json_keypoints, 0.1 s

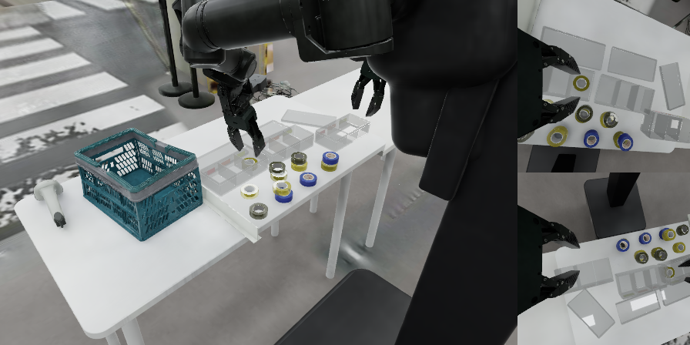R 315 -409 132, 5 20 -98, 97 -25 0, 59. L 466 -15 73, 6 -28 -96, -98 -21 0, 60. Camera -291 667 709, 59 -56 -58, -69 -72 0
{"right": {"points": [308.1, -432.4, 249.6, 276.4, -398.6, 132.1, 352.8, -418.4, 132.3]}, "left": {"points": [459.0, 18.7, 188.0, 426.9, -23.7, 73.3, 505.2, -6.6, 73.0]}}

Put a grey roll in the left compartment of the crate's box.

{"right": {"points": [308.3, -432.8, 249.7, 276.0, -398.7, 132.2, 353.6, -418.9, 132.3]}, "left": {"points": [422.4, 44.3, 205.7, 386.8, 5.0, 89.9, 470.5, 21.1, 90.1]}}
